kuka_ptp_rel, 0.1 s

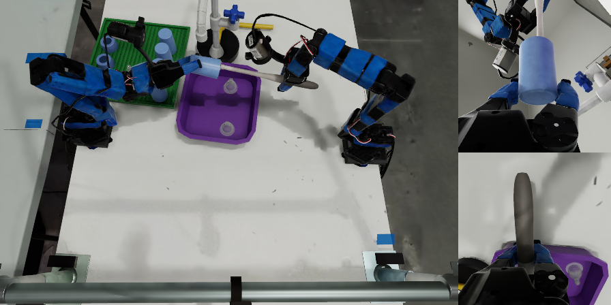R joints 32 -6 6 78 121, 98 -124 100, 10 18 -98, -99 2 -10, 10. L joints -21 -20 71 -60 131, 97 76 170, 33 -93 18, 78 16 -61, 38. Camera -276 -11 672, 33 0 -94, 6 -100 2

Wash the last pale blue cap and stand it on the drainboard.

R: PTP_REL {A1 1.28, A2 -7.11, A3 8.44, A4 -1.52, A5 0.74}
R: GRIP(0.0)
L: PTP_REL {A1 0.06, A2 0.00, A3 0.00, A4 0.00, A5 0.00}
L: GRIP(0.0)
